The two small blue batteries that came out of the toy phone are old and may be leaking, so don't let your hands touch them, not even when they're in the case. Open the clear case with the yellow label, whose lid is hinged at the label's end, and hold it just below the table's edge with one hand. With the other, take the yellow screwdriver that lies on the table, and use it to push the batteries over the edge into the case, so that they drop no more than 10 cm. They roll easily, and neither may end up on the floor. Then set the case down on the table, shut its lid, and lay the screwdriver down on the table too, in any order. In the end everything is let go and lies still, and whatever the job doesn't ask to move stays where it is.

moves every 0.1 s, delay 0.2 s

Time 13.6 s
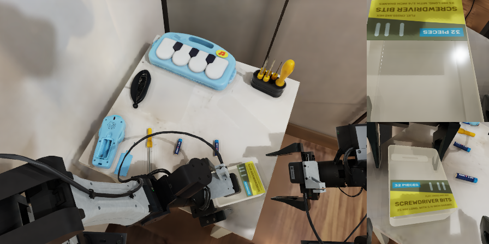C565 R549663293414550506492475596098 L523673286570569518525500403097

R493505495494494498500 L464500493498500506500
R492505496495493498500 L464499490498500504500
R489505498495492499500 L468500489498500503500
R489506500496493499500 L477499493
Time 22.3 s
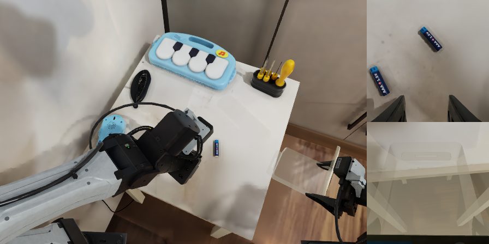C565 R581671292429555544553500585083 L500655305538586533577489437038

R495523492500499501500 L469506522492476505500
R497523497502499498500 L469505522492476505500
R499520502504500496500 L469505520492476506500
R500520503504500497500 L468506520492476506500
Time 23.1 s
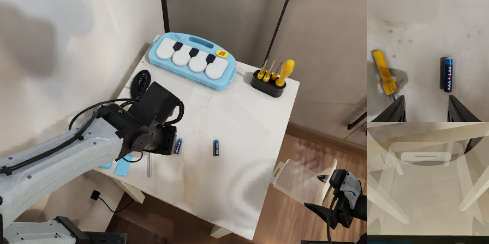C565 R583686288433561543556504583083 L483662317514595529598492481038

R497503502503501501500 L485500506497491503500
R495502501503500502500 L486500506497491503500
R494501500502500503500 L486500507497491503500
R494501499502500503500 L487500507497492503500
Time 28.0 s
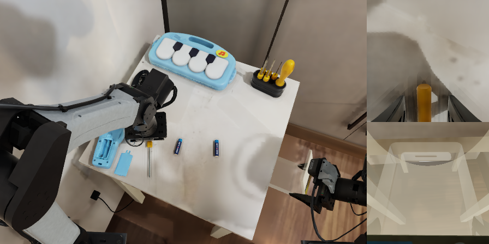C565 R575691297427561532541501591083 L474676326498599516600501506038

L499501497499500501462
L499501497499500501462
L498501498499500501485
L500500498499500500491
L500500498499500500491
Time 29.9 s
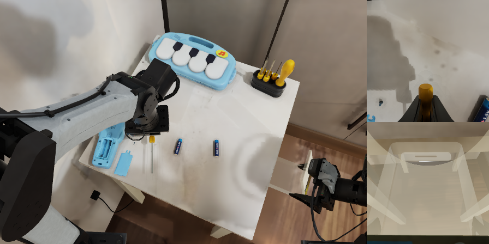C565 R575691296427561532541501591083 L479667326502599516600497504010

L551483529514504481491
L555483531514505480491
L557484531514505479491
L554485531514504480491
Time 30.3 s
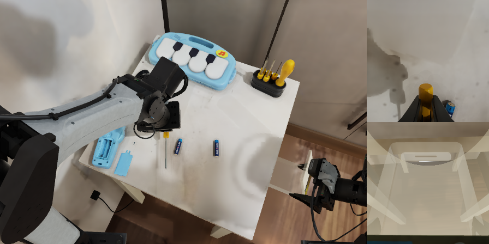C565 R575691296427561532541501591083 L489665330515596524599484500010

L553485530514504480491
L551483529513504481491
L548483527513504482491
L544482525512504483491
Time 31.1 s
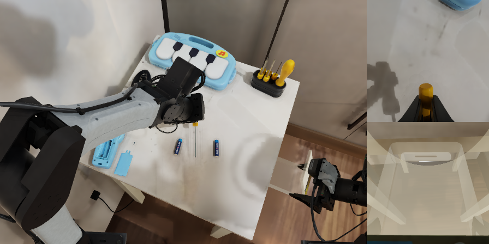C565 R575691296427561532541501591083 L506665338536587534593464493010

L522494512504500496491
L520495512504500497491
L519495511504500497491
L517497510504500498491
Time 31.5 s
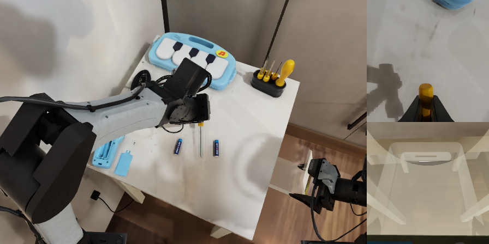C565 R575691296427561532541501591083 L510667338537587533593463493010

L514496509504500498491
L513494510504500498491
L512491511505500498491
L511491511505500497491
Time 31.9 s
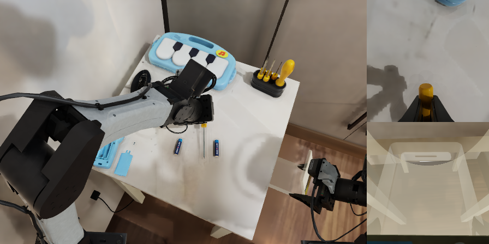C565 R575691296427561532541501591083 L511668338536587532593464493010

L511491510505500497491
L511492510505500497491
L510492509504500497491
L508493508504500497491
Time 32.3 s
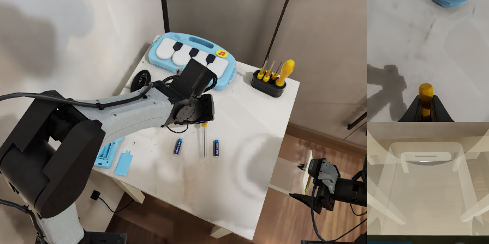C565 R575691296427561532541501591083 L512668339536587533593464493010

L505495506503500498491
L503498503
L501499502
hold
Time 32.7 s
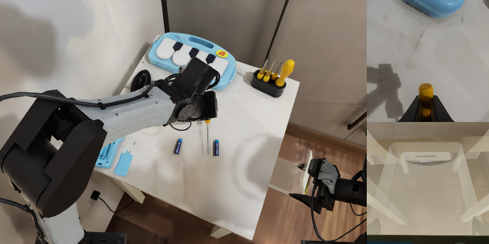C565 R575691296427561532541501591083 L514666341538585536592462492010

hold
hold
L499512498498500501491
L499523497497499502491
L503525497497499503491
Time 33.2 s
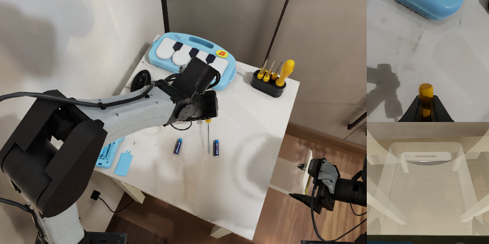C565 R575691296427561532541501591083 L514666341538585536592462492010

L506523497496500503491
L513514493497503503491
L517510490496506504491
L525510486496511503491
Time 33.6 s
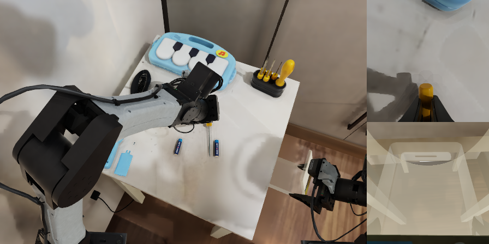C565 R575691296427561532541501591083 L517672341537586534593463493010

L531509484495515503491
L533508483495517502491
L533508483495516503491
L532508481496515503491
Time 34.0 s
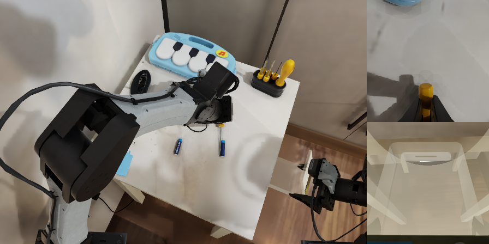C565 R575691296427561532541501591083 L528673340540587530592464483010

L531508481496514503491
L530508480496513503491
L530508480495512504491
L529508479495511504491
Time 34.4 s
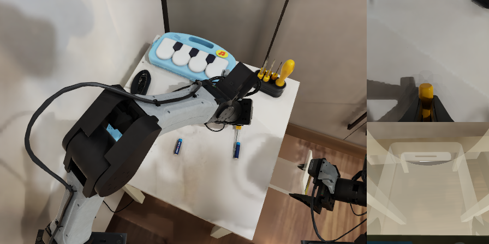C565 R575691296427561532541501591083 L541673338543587525589464472010

L529509478495510504491
L526509478496508504491
L526509479496505504491
L524509480496503505491
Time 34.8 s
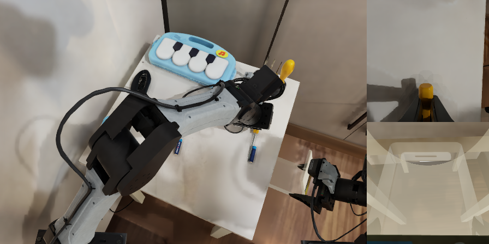C565 R575691296427561532541501591083 L553673334545587521586464464010

L524510481497502506491
L523505484498501504491
L523501486499501502491
L507484492
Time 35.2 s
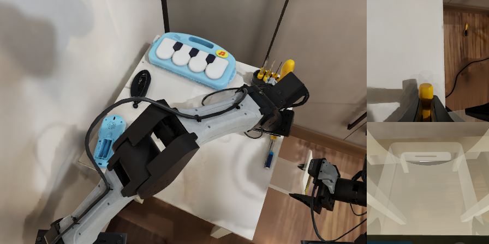C565 R575691296427561532541501591083 L565673329546587519584464460010

L493470497498500503491
L472471503498498503491
L459472505499498502491
L452471508500497501491
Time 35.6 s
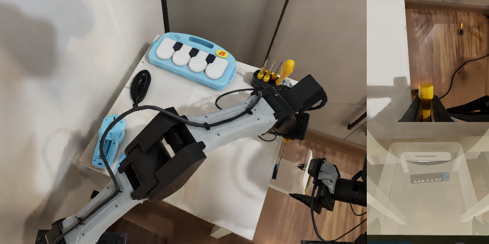C565 R575691296427561532541501591083 L569669327546587518584464459010

L452471513502497498491
L455475514504499495491
L456481511504500495491
L457484511504500495491
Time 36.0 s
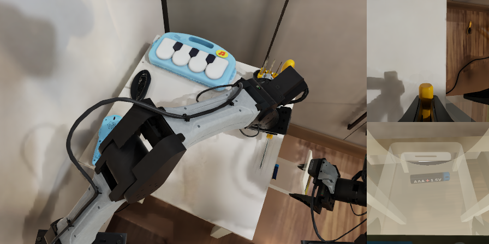C565 R575691296427561532541501591083 L553666329542588520587467464010

L459483512504500494491
L460482511504501494491
L459482510504501494491
L459482509505501494491
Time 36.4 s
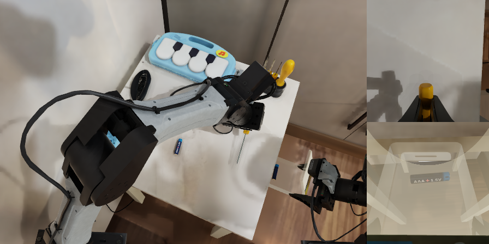C565 R575691296427561532541501591083 L538666333542588523588467466010

L459484508504502494491
L459485508504502494491
L459486508504502494491
L458487506504502495491
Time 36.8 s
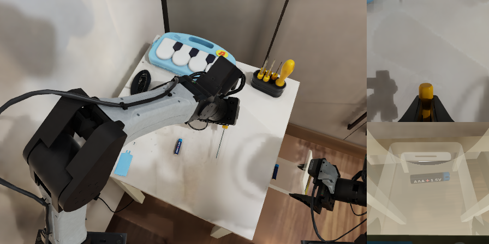C565 R575691296427561532541501591083 L525664336544586526588465468010

L459487505504502495491
L459486505504502495491
L459488505504502495491
L459488504504503495491
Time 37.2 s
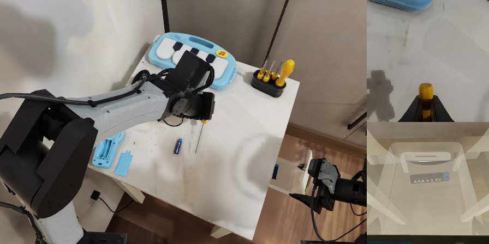C565 R575691296427561532541501591083 L510663340545585530588464470010

L463490502504503496491
L468490500503504496491
L475490499503504496491
L484491497503504496491
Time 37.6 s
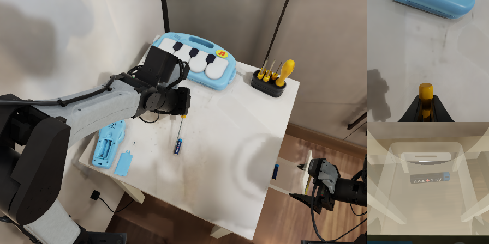C565 R575691296427561532541501591083 L497663343545583533588463471010

L494497494500504498491
L502501492498504499491
L504504492497503500491
L504507493496502500491
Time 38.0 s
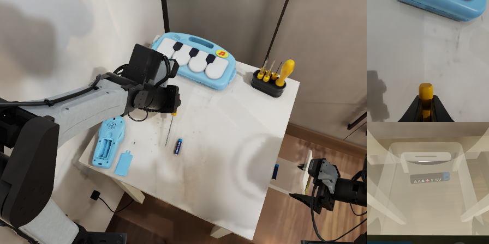C565 R575691296427561532541501591083 L493662344546582534588463470010

L504509493495501501491
L505510493495501502491
L504509493495501502491
L502508494495500502491
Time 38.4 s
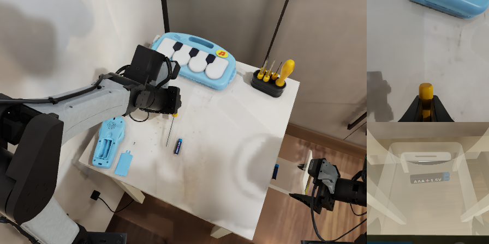C565 R575691296427561532541501591083 L494665343545584531588464470010

L500506494496500502491
L499504494496500501491
L499502494497500501491
L499502495
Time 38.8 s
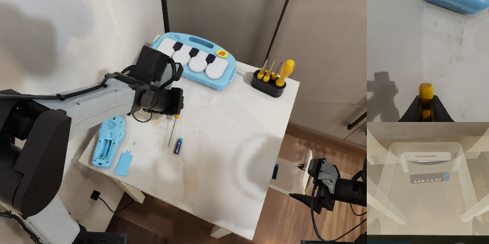C565 R575691296427561532541501591083 L495666343544585530589465471010

L499502495
L499502494
L500502495
L500501496
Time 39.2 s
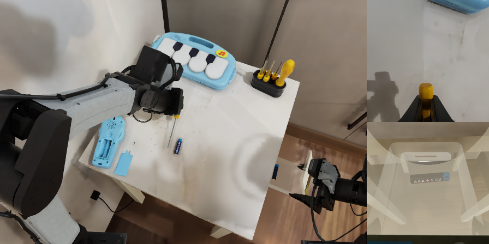C565 R575691296427561532541501591083 L495666343543585530589465471010

L501500497
hold
hold
hold
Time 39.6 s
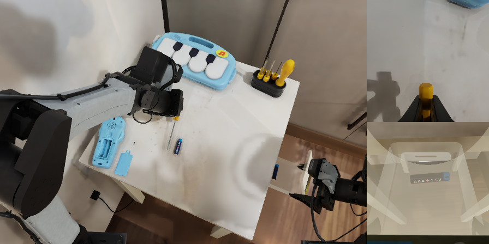C565 R575691296427561532541501591083 L495667342543586528589465472010

hold
L500512496498502500491
L499525491496503500491
L502528494496499501491
L504525498497496501491
L512512503499491500491
L517502507502487500491
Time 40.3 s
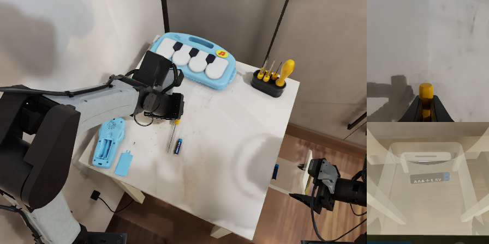C565 R575691296427561532541501591083 L495672341542587525589464473010

L524499504502485500491
L530498501502485500491
L534500499502487500491
L534502499501489501491
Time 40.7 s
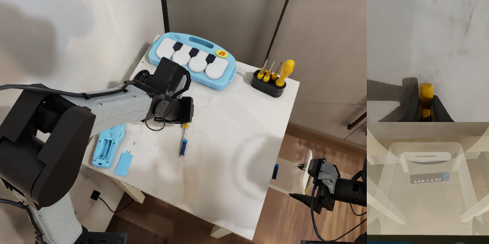C565 R575691296427561532541501591083 L504673339540588527592464482010

L533503500501491502491
L531504499500493503491
L530505498500496503491
L530506497499498503491
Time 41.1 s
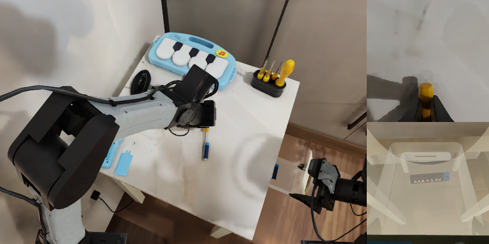C565 R575691296427561532541501591083 L518673337539587529592464486010

L530507497499500503491
L530506497500502504491
L531506495500505504491
L532506493500508504491
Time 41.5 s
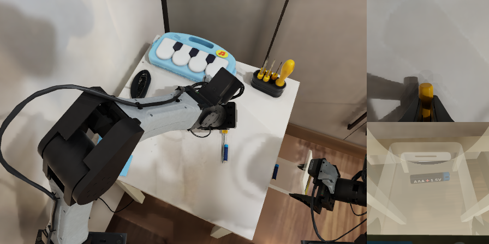C565 R575691296427561532541501591083 L530674335540588527592463484010

L532506491499510503491
L533507489498512503491
L532507487498513503491
L532508486499514503491
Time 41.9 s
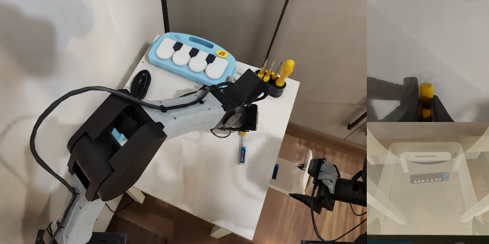C565 R575691296427561532541501591083 L543673334541588524590464476010

L530508485499514503491
L530508486499514503491
L528508486499511503491
L527508486499508503491
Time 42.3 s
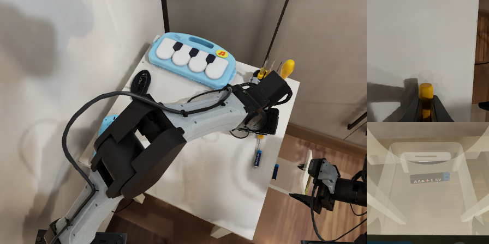C565 R575691296427561532541501591083 L555673331544588519587464466010

L525505489500504503491
L525501493502502502491
L514501497
L501494501
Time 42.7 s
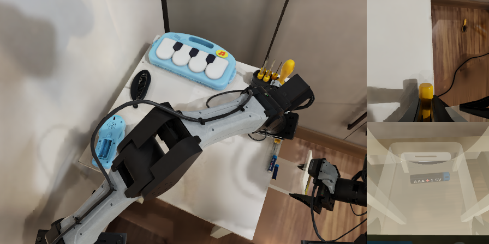C565 R575691296427561532541501591083 L566673327546587516584463459010

L491487505501498503491
L488479507501497503491
L489471508501498502491
L492471508
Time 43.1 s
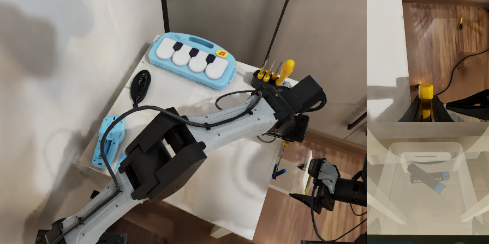C565 R575691296427561532541501591083 L569671325545588514583464458010

L494474508503498499491
L493481508503498499491
L493482508503498499491
L494482508503498499491
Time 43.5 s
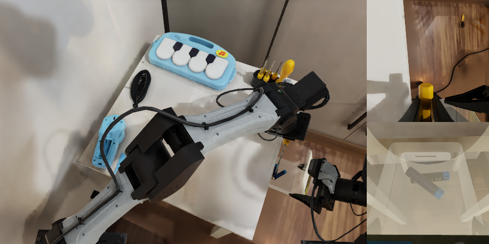C565 R575691296427561532541501591083 L569668325544589513584465458010

L494482508503498499491
L494484508503498499491
L495490507
L496499504
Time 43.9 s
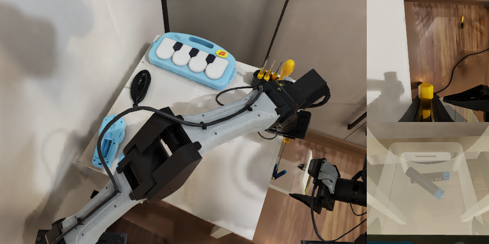C565 R575691296427561532541501591083 L568664326545588516584464458010

L498506500
L499508498
L500506498
L501505498
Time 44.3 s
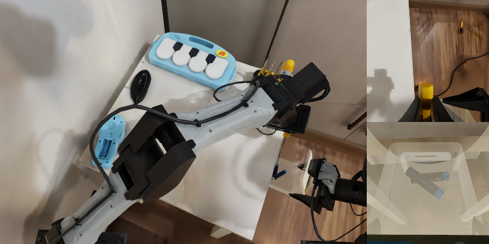C565 R575691296427561532541501591083 L567662327545588517584465459010

L501505498
L501505498
L501504499
L501504499
L501504499
L501504499
L500504500
L500504500
L500504500
L500504500
L500504500
L500503500
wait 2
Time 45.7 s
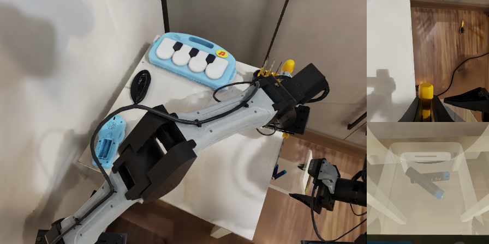C565 R575691296427561532541501591083 L567663327545588517584465459010

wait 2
R505498489500503500500 L486495501
R509497477501507500500 L472492501
R508497476501506500500 L471489501
R506497479500505500500 L470474507502497497491
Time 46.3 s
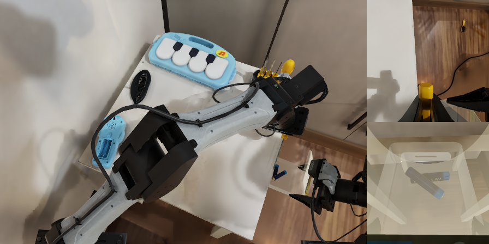C565 R576691294428561535545502589083 L563669325541590515586468459010

R505498484499503500500 L472463510504495495491
R504498486498503500500 L477465506504496496491
R499495483496503502500 L473472505504495498491
R496491480494503504500 L468479505503493499491
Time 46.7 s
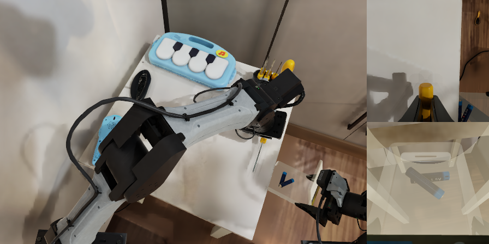C565 R579691289431560540552504585083 L551667326537592515588471463010

R495492482493503504500 L470484504502494500491
R497484489496502505500 L467483507503492501491
R498477496499500505500 L465481507504491501491
R499478498500500504500 L469482504503492500491
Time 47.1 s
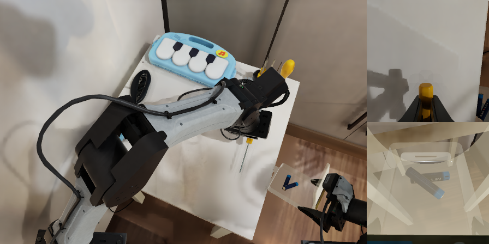C565 R579688285431559541556508583083 L542667326533593515590474467010

R498474499500500504500 L466482506503492500491
R494471495499500506500 L463483507503491501491
R494474495499500506500 L468485505503492501491
R503473505499505506500 L465485505503491502491
